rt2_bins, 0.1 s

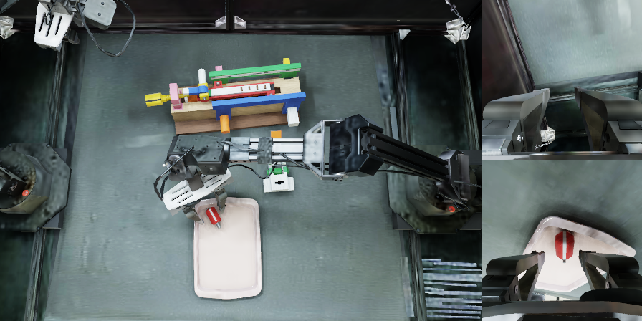R -61 39 34, -43 -23 -88, 49 -87 -1, 41. L 283 306 229, 9 -6 -99, -97 21 -10, 29. Camera -180 -17 993, 25 -1 -97, 1 -100 1

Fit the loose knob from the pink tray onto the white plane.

0 128 128 128 128 128 128 83 128 128 128 128 128 128 131
